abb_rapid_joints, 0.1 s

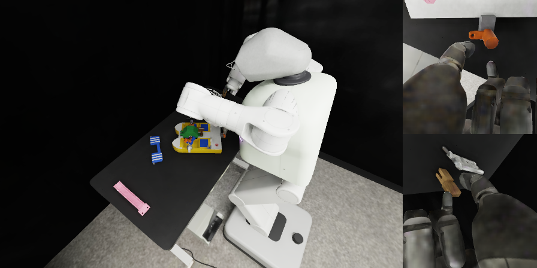R joints 116 -22 -98 80 64 -41 -1, 468 -491 96, 44 3 -90, 27 95 16, 25, tips -45 -79 196, -44 -113 197, -24 -79 96, -4 -83 91, 16 -88 80. L joints 107 -4 -47 100 -133 -8 1, 260 -97 102, 26 -8 -96, -23 -97 2, 32, tips -45 74 198, -44 114 197, -25 76 100, -5 79 94, 14 83 85. Camera -22 656 935, 36 -57 -74, -84 -54 0
T_ROB_R: MoveAbsJ [115.7,-21.6,-98.4,79.7,64.1,-41.0,-1.4], vmax, fine, tool0;
T_ROB_R: g_MoveTo 25.0;
T_ROB_R: Set_thumb [-44.8,-79.1,196.3];
T_ROB_R: Set_index [-43.5,-113.0,197.4];
T_ROB_R: Set_middle [-23.9,-78.6,96.1];
T_ROB_R: Set_ring [-4.4,-82.7,90.5];
T_ROB_R: Set_little [16.4,-88.1,79.7];
T_ROB_L: MoveAbsJ [106.7,-4.4,-46.7,100.0,-133.3,-8.5,1.3], vmax, fine, tool0;
T_ROB_L: g_MoveTo 32.1;
T_ROB_L: Set_thumb [-45.3,73.7,197.5];
T_ROB_L: Set_index [-44.1,113.7,197.0];
T_ROB_L: Set_middle [-24.9,76.5,99.5];
T_ROB_L: Set_ring [-4.7,78.7,94.2];
T_ROB_L: Set_little [14.1,82.5,84.6];

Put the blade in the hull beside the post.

T_ROB_R: MoveAbsJ [114.1,-20.3,-100.1,78.2,66.7,-41.4,0.8], vmax, fine, tool0;
T_ROB_R: g_MoveTo 24.7;
T_ROB_R: Set_thumb [-45.0,-78.7,196.5];
T_ROB_R: Set_index [-43.7,-113.6,197.6];
T_ROB_R: Set_ring [-4.3,-82.5,90.7];
T_ROB_R: Set_little [16.3,-88.2,79.6];
T_ROB_L: g_MoveTo 34.6;
T_ROB_L: Set_thumb [-45.1,74.0,197.4];
T_ROB_L: Set_index [-44.0,113.2,196.9];
T_ROB_L: Set_ring [-4.8,78.7,94.1];
